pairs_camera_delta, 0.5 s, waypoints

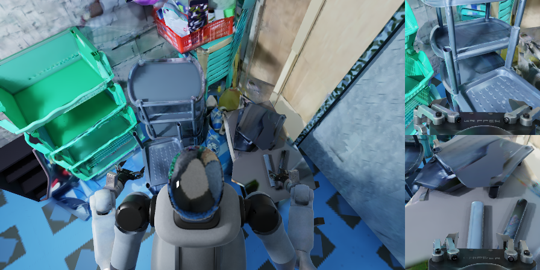R 415 200 1348, -13 -24 96, 98 -14 10, 64. L -349 148 1222, 21 -42 88, 96 28 -10, 103. Camera 1370, 0 -47 -88

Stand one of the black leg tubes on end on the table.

R: position x=-3 y=+4 z=+40 rotation rx=-2.3 ry=+1.8 rz=+1.2 grip=-1
